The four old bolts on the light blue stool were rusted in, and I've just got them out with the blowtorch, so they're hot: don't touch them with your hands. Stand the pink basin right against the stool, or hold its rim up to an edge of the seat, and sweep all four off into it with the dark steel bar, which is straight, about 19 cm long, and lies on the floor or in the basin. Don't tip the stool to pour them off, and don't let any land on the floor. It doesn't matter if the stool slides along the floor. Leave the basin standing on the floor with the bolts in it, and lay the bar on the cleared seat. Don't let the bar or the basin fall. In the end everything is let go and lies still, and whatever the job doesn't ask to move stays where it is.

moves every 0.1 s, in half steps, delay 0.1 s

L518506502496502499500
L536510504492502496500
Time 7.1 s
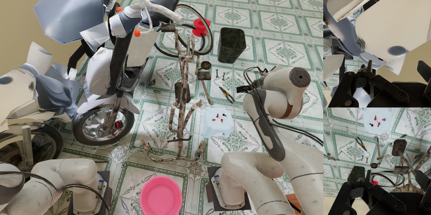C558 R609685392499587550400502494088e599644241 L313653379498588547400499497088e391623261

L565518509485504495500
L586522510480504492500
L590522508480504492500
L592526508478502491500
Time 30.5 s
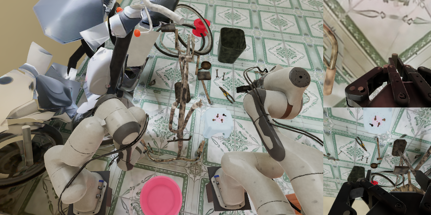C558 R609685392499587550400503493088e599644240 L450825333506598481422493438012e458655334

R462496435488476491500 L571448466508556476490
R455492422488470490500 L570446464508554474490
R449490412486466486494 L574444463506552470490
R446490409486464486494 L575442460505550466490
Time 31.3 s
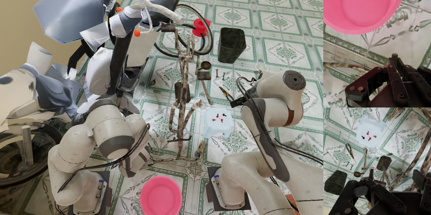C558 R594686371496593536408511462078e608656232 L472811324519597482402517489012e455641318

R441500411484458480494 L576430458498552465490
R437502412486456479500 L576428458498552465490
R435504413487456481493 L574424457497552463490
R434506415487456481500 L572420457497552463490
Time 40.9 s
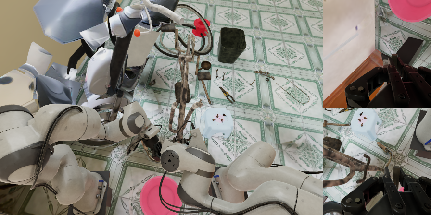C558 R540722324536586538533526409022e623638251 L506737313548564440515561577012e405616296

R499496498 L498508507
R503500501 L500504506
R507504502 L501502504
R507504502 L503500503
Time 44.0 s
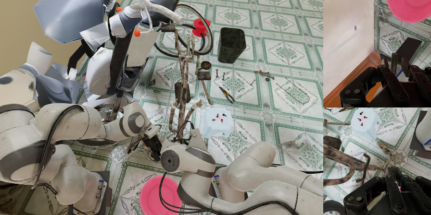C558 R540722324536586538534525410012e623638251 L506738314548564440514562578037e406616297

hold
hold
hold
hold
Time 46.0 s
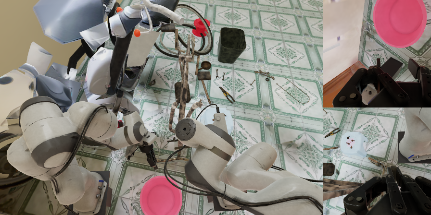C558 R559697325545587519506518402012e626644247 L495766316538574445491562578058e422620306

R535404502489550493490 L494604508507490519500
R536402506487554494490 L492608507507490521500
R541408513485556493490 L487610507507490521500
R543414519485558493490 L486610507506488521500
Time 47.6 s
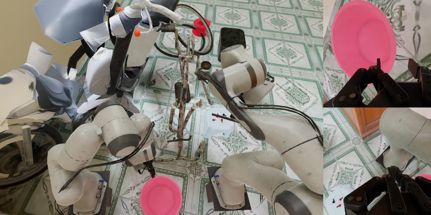C558 R594682342536583457427496432012e601627261 L487818314517586452458550576058e461650323

R515536535501518496490 L499522498506502500500
R511532532501516497490 L497516499506502500500
R511530530503514497490 L497512499508502499500
R507522525502510495490 L497508499508502499500
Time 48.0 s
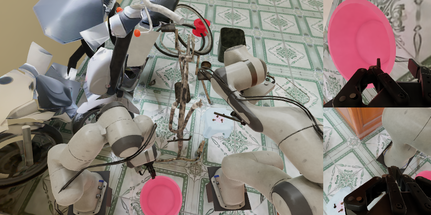C558 R597687345532582453422495438012e600625265 L488821313516586452458550576058e463653323

R506522523502508495490 L496506499508502497500e500502500
R504520524502508495490 L496504499506502498500e500500500
R507522525502510495490 L494502500506502498500
R507524525501510496490 L494502502
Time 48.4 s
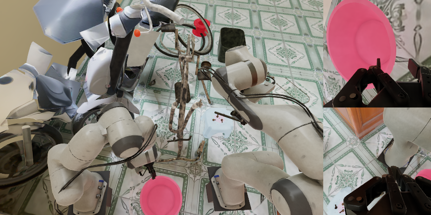C558 R598689346531582453421495439012e600624266 L488822313516587453458549576058e463653323

R506522523501510496490 L494502502
R506518521501508496490 L494500500
R502514518502506495490 L496498499
R502510516502506495490 L496498499
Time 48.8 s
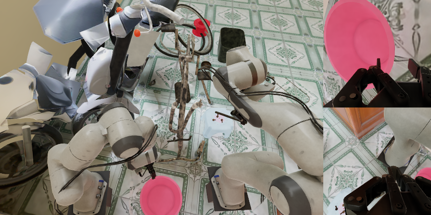C558 R599691348530582452420494440012e599624267 L488822313517587454459548577058e464654323

R501508515502506495490 L496496499
R501508515502504495490 L497496499
R500508513 L497496499
R499506509
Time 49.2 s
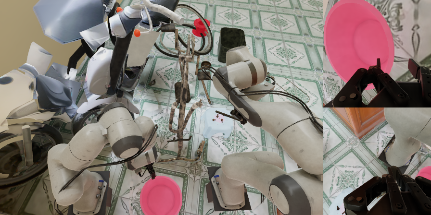C558 R599691349530583452419496442012e599623268 L487822313516588455459548578058e464654323

R499502504
hold
hold
R498496501
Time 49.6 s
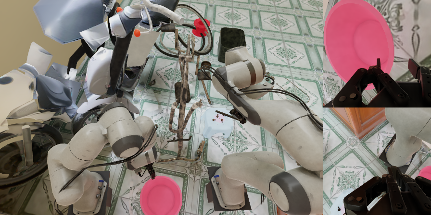C558 R599692350531582452418497442012e599623269 L487822313516587454459548577058e464654324

R498496501
R498496501
hold
hold
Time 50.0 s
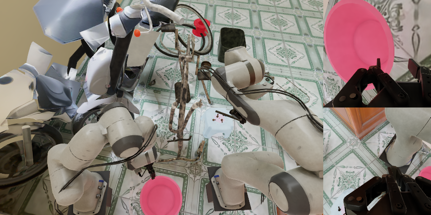C558 R599692350531582452419497442012e599623269 L487822313517587454459548577058e463654324

hold
hold
hold
hold
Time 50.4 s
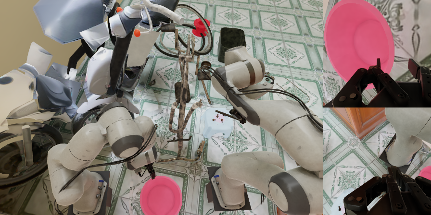C558 R599692350531582452419497442012e599623269 L487822313517587454459548577058e463653323

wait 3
L502512493
L504524488
L506542481
L506556476
L507556483
L510560488
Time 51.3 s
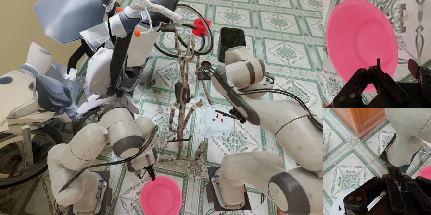C558 R599692350531582452419497442012e599623269 L487824309517587454459549577058e465655324

L512558492
L513556493
L511548496
L509546497
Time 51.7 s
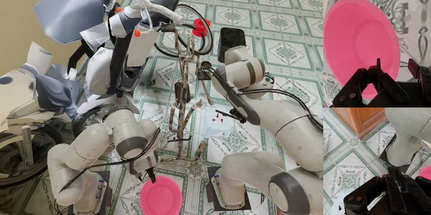C558 R599692350531582452419497442012e599623269 L488828308517587453459549577058e467659324

L509542497
L509542495
L508538497
L508538497
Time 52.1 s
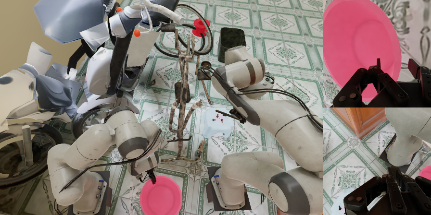C558 R599692350531582452419497442012e599623269 L489831307518587453459550576058e468662325

L508540497
L508536497
L506534498
L506530498
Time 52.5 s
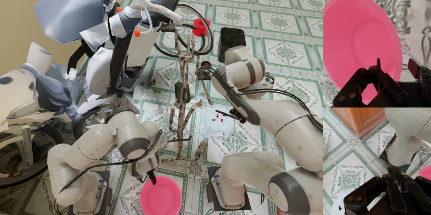C558 R599692350531582452419497442012e599623269 L489832306518587453459550576058e469664325

L504528501
L504526501
L505526502
L503526503
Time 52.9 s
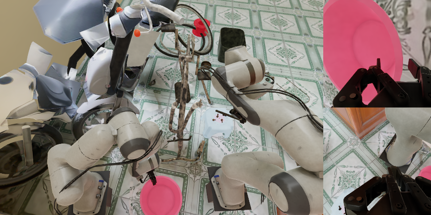C558 R599692350531582452419497442012e599623269 L489833306518587453459550577058e470665325

L503524501
L501518502
L501510502
L500504506
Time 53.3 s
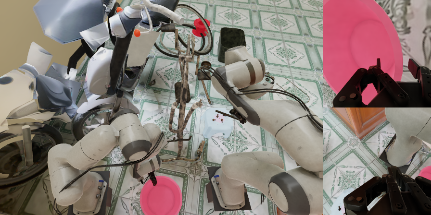C558 R599692350531582452419497442012e599623269 L490836305516587454459548577058e471667324

L500498506
L499494504
L499494503
L499494498
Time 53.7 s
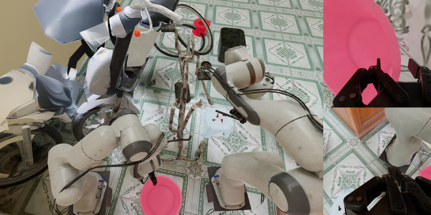C558 R599692350531582452419497442012e599623269 L490837306516588455459548578058e471668324

L499494498
L499494498
L499494498
L499494498
L499494498
L499494498
L499494498
L499494498
L499494496
L499496496
L499496496
hold
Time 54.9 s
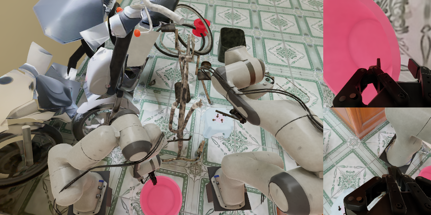C558 R599692350531582452419497442012e599623269 L489836306516588455459548578058e471667324

hold
hold
hold
hold
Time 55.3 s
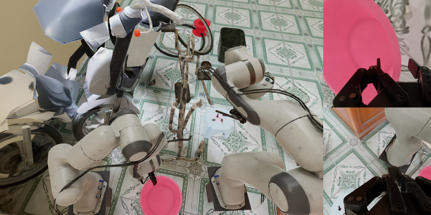C558 R599692350531582452419497442012e599623269 L489836306517587455459548577058e471667324

hold
L500502500500500500493
L500502500500500500493
L500502500500500500495
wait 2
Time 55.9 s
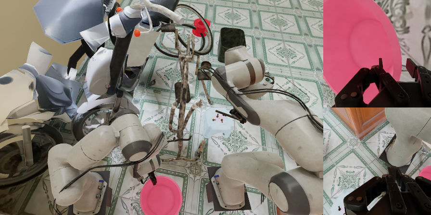C558 R599692350531582452419497442012e599623269 L489836306517587454459548577051e471667324

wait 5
L501502502500500500491
L501502502500500500491
L500502500500500500494
hold
hold
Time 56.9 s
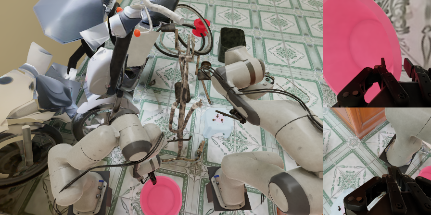C558 R599692350531582452419497442012e599623269 L489836306517587454459548577042e471667324

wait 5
L501502502500500500460
L501502502500500500460
L501502502500500500462
L501502502500500500472
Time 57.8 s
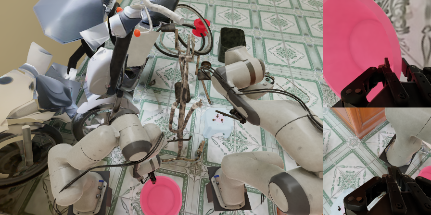C558 R599692350531582452419497442012e599623269 L489836306517587454459548577018e471667324

L501502502500500500482
L501502502500500500486
L501502502500500500486
L501502502500500500485
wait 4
L500490500
L500476500
L500450500
L500422500
L500394500
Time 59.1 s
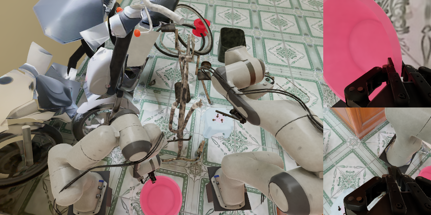C558 R599692350531582452419497442012e599623269 L490836306517587455459548578015e470666324

L499372496
L497374491
L493386487
L492414484
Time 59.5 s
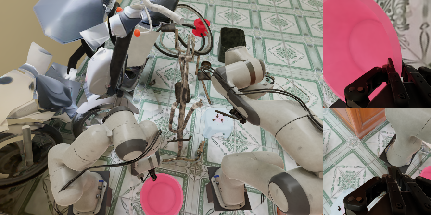C558 R599692350531582452419497442012e599623269 L491825308517588455460547578015e467657322

L491436480
L493454479
L494462479
L497466480
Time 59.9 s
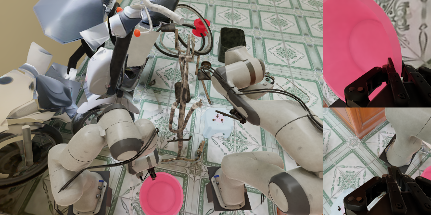C558 R599692350531582452419497442012e599623269 L490820308517588456459547578015e463652320

L500466481
L502466482
L504472488
L504480494
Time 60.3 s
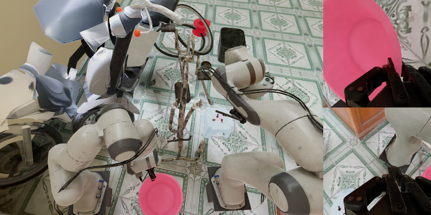C558 R599692350531582452419497442012e599623269 L489818306516588455459548578015e463650320

L504490499
hold
L501506502
L501508502
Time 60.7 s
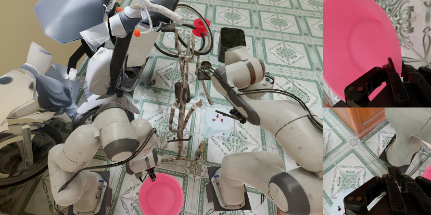C558 R599692350531582452419497442012e599623269 L489815305517587454459548577015e461647319

L501508502
R503510503501502502490 L490506514500492500490
R506522506501504504490 L482504526500486500490
R511540513504508505490 L462500548500474500490
R514556521505510507490 L447494566500462500490
R514558521506510504490 L448490568499462498490
